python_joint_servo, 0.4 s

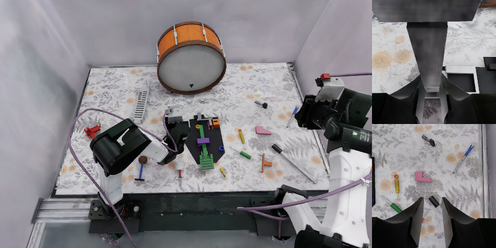R joints -20 51 61 -46 -17 -12, 256 -355 261, 82 1 -57, 1 -100 0, 25. L joints -47 111 38 47 -51 -21, 366 92 42, 95 11 -28, 11 -99 0, 18. Camera -126 23 853, 51 2 -86, 0 -100 -2
right.servo_j([-0.355, 0.896, 1.058, -0.805, -0.301, -0.207])
right.gripper.move(0.025)
left.servo_j([-0.829, 1.939, 0.670, 0.825, -0.883, -0.360])
left.gripper.move(0.018)

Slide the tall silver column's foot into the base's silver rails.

left.servo_j([-0.830, 1.930, 0.672, 0.817, -0.867, -0.370])
left.gripper.move(0.000)
